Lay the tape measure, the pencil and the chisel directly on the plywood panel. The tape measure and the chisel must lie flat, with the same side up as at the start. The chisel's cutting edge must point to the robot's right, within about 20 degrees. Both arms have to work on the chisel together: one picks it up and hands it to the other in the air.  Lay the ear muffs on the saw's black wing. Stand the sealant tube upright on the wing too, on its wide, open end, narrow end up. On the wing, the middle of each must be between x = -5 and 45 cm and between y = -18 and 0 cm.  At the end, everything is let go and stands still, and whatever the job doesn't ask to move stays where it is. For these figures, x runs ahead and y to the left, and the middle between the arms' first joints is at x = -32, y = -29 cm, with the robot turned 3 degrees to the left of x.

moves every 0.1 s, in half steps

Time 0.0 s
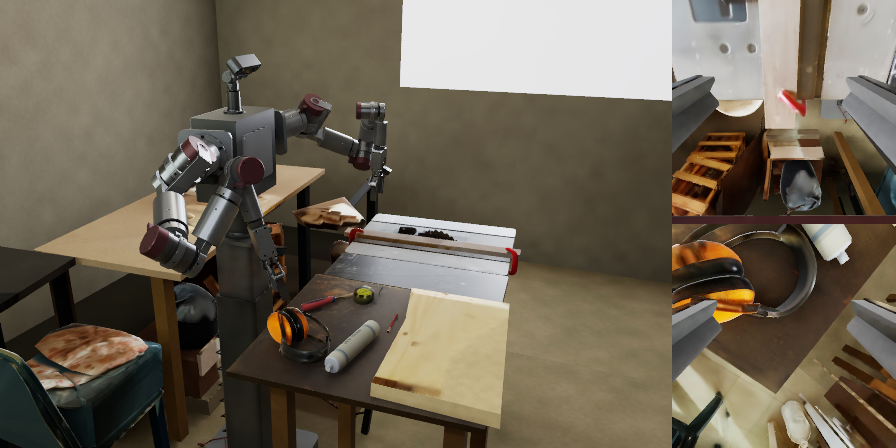C519 R467677605530595492533481407082e414634573 L540679827497600504466502406082e530631870

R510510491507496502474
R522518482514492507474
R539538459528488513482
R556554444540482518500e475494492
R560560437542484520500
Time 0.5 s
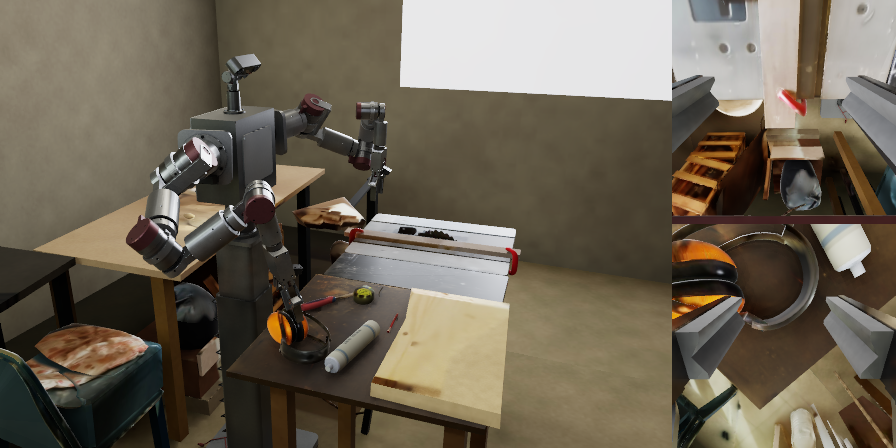C519 R477686596519597518548507412057e408633571 L540679827497600504466502406082e530631870

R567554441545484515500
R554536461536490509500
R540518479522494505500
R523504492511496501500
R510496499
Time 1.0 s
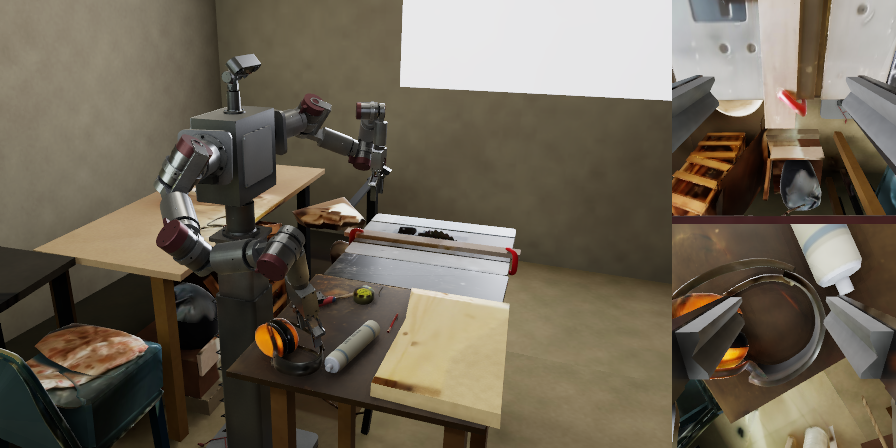C519 R486694587510591540554529421057e422633574 L540679827497600504466502406082e530631870

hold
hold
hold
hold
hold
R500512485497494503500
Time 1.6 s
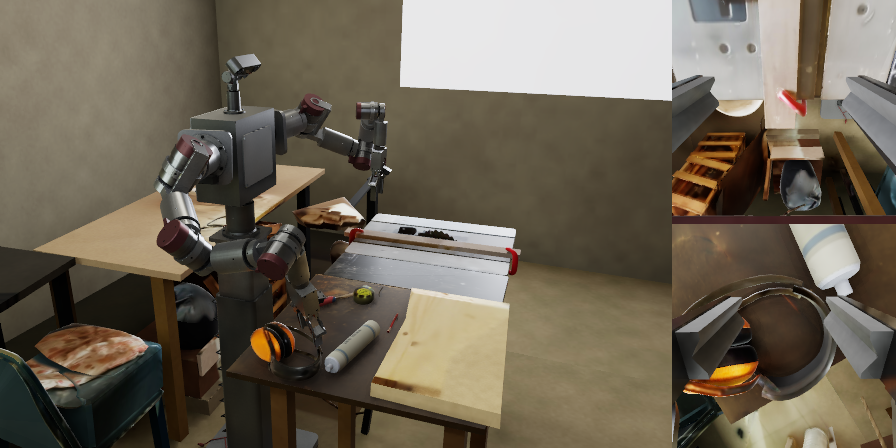C519 R486694587509591540555529421057e424633574 L540679827497600504466502406082e530631870

R498526469495486505500
R500542454494478508500
R502554444490474511500
R505552470494484508492
R508548498499494504492
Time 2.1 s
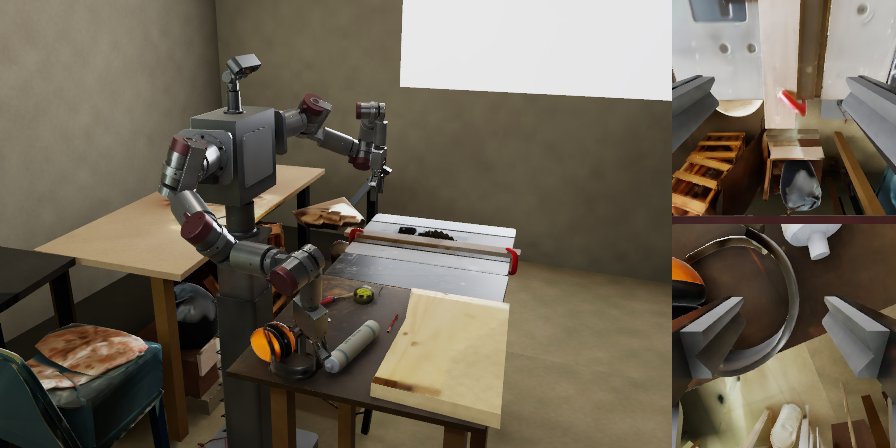C519 R485707577496593535566529431052e435630578 L540679827497600504466502406082e530631870

R501548510501496502494
R500542516
R495530514
R496518509
R499510502500500500460
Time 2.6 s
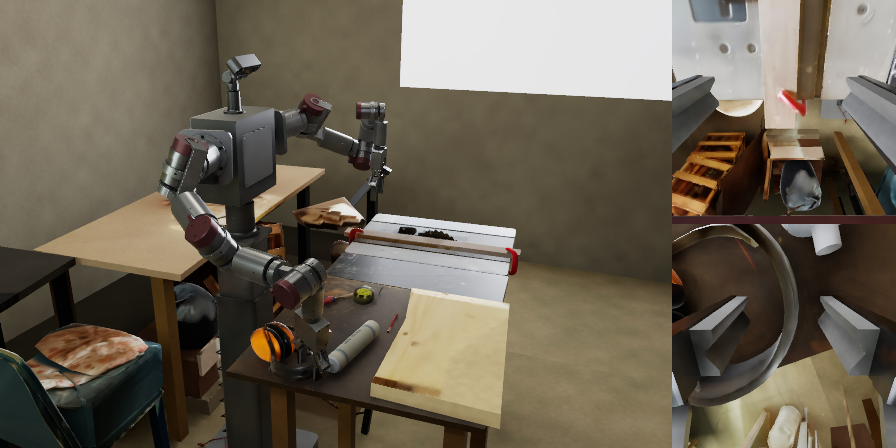C519 R485715579495594535567529432044e435633580 L540679827497600504466502406082e530631870

R500504500500500500460e504506509
R500500500500500500463e504506509
R499500502500502500482
R499502502501502502493
R498502501501500502493
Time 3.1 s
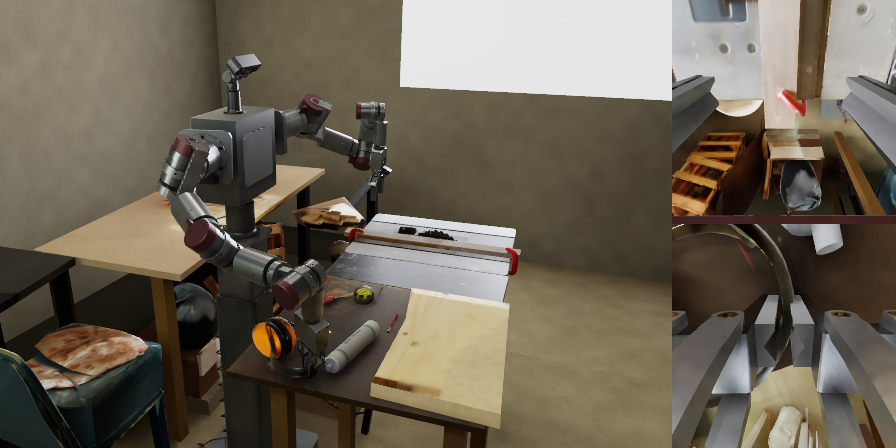C519 R485715580495594535567529431007e436634581 L540679827497600504466502406082e530631870

R502498499500500500494
hold
hold
hold
hold
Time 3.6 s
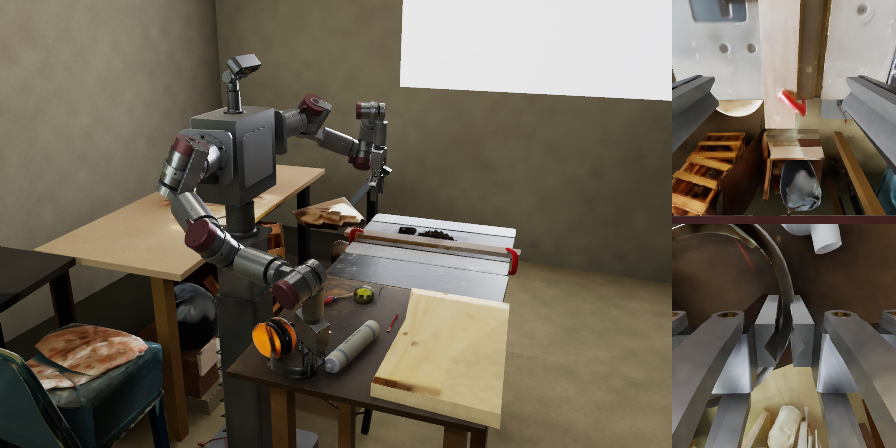C519 R485715579495594535567529432007e436634581 L540679827497600504466502406082e530631870

R500490500
R501480502498498499494
R505468517498502499494
R507458533498508501494
R512458563498512501494
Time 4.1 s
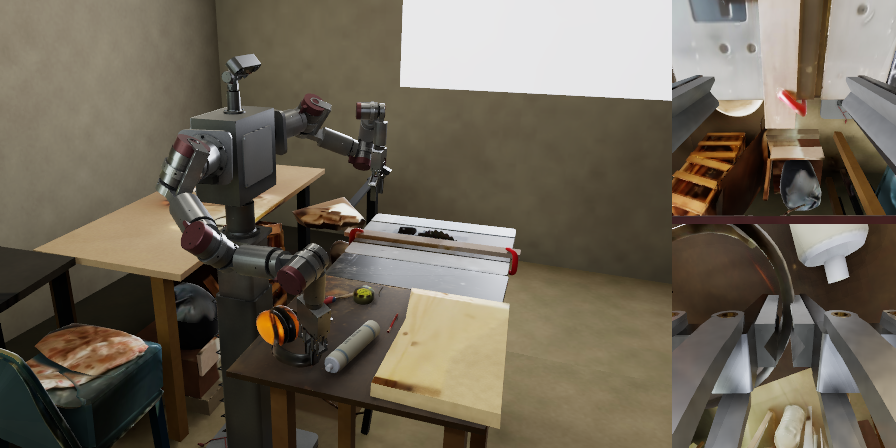C519 R487707585497594534563528428007e434635581 L540679827497600504466502406082e530631870

R517462589498516499494
R520466606496518499494
R518472617496520501494
R522476622498520499494
R524480624498520499494
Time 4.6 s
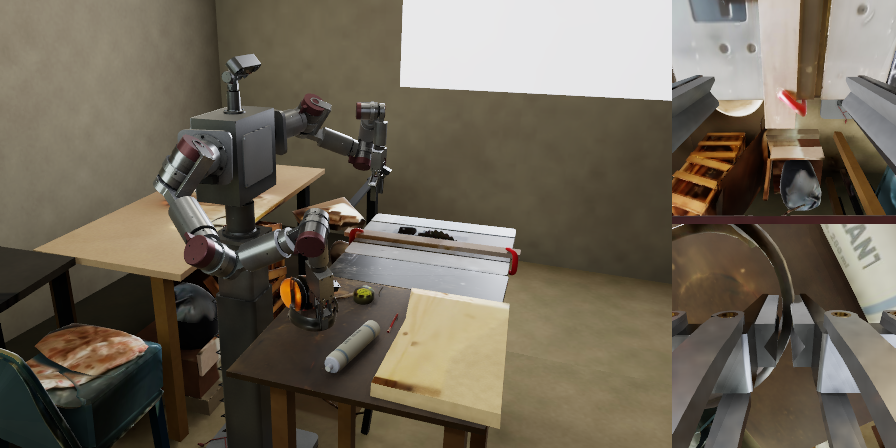C519 R493698614504595530545525414007e435644588 L540679827497600504466502406082e530631870

R525488626498520501494
R525494628499518498494
R526498630499520498494
R525500628499520498494
R526500630499520498494
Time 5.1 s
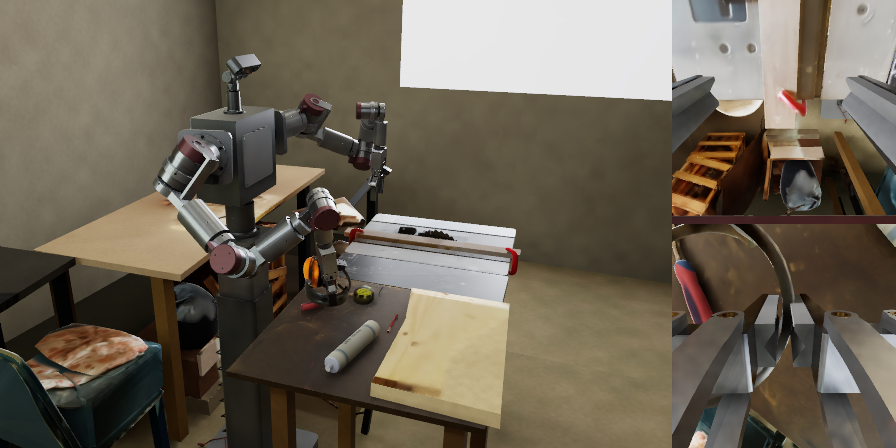C519 R499698647510596527524524406007e443651606 L540679827497600504466502406082e530631870

R526500630499522498494
R526498632501520498494
R524498632501520498494
R526500630501522498494
R527500634501520498493
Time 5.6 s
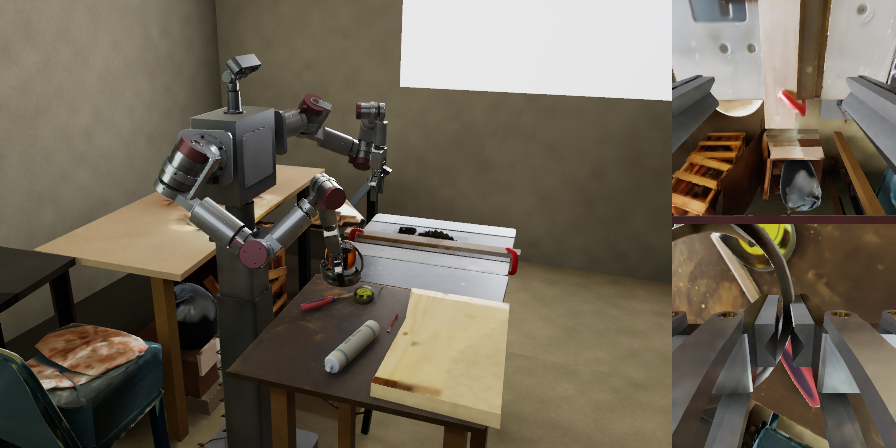C519 R507698680518595524502524403007e450653630 L540679827497600504466502406082e530631870

R524506630501520498494
R524510630501520498494
R522516631501520498494
R522518631503520497493
R521522627503520495493
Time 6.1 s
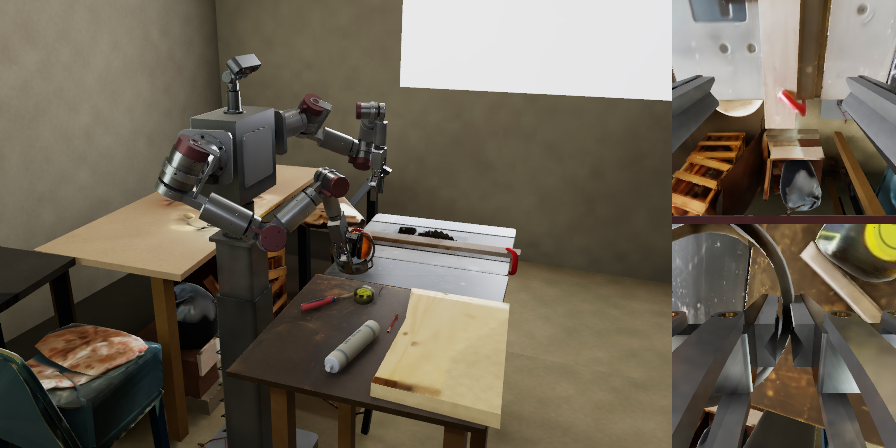C519 R513703712525595521480526405007e452651654 L540679827497600504466502406082e530631870

R522524622503520495494
R518530601503516497493
R512536577501512498493
R503538545
R500536523e500498506
